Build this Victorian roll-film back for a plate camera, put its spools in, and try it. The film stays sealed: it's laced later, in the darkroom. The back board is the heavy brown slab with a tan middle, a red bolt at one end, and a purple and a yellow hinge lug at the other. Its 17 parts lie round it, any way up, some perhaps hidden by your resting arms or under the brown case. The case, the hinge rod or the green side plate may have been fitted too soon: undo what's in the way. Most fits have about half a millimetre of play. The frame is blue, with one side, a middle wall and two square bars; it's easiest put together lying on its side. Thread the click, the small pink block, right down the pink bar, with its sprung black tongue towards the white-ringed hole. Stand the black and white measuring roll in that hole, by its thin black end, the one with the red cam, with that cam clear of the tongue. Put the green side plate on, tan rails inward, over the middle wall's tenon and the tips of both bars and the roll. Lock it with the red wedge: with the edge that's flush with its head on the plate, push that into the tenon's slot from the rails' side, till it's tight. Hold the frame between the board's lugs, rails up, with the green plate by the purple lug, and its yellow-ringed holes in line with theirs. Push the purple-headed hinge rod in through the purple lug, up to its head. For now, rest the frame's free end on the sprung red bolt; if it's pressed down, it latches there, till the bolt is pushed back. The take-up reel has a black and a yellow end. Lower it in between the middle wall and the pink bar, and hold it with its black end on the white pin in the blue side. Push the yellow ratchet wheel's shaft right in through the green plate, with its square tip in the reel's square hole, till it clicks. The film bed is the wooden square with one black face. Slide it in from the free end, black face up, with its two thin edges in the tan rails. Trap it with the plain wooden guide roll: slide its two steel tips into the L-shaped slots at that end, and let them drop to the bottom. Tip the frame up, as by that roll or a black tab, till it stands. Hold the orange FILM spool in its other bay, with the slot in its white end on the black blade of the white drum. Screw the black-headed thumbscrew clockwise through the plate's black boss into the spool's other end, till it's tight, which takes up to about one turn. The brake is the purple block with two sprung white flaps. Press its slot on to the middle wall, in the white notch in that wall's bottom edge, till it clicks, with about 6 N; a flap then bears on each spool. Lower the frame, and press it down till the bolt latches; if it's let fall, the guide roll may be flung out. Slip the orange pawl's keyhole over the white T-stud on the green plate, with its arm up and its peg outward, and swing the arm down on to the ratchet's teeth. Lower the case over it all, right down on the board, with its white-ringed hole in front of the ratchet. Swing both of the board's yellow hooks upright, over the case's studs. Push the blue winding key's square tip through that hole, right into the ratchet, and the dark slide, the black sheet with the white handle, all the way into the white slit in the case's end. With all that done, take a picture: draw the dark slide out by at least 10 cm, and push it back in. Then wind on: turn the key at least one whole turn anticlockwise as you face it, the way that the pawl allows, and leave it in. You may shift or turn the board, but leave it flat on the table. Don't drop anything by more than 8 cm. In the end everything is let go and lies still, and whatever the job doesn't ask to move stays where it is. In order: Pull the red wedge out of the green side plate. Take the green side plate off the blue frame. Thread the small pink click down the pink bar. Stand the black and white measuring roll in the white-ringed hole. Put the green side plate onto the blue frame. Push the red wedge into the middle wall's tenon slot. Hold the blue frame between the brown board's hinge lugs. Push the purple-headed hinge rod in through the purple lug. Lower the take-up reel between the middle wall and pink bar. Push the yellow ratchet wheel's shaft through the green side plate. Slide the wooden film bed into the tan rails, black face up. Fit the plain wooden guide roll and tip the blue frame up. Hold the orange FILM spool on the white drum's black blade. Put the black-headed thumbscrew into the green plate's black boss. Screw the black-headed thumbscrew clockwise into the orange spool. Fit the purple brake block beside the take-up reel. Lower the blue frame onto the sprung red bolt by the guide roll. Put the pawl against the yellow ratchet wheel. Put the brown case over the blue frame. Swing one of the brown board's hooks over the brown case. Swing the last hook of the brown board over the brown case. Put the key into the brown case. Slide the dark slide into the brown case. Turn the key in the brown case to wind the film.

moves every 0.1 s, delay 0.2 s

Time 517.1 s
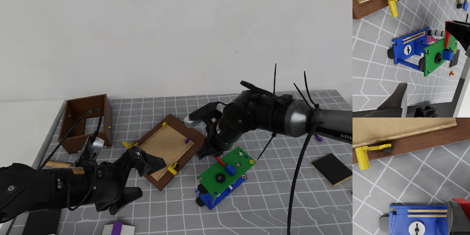C549 R521619325485597522581499559011 L482596294567565536556424533086

L501508496497502501500
L501508496497501501500
L501507495497501501500
L500505497
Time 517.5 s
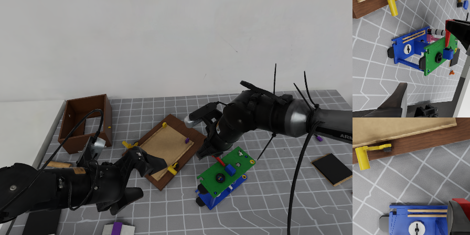C549 R521619325485597522581499559011 L483596294567565536556424533086

L500503497
L500502498
hold
hold
